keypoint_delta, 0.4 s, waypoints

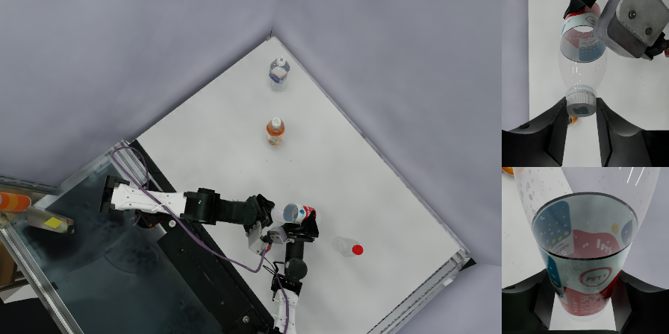R 179 1093 37, 9 3 100, 64 -76 -3, 55. L 54 985 49, 77 63 -10, -56 58 -59, 29. Camera 1247, 0 98 18, 100 0 0

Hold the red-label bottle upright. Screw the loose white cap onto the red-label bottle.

R500498501522465499470527502 L501501501516485524486514480
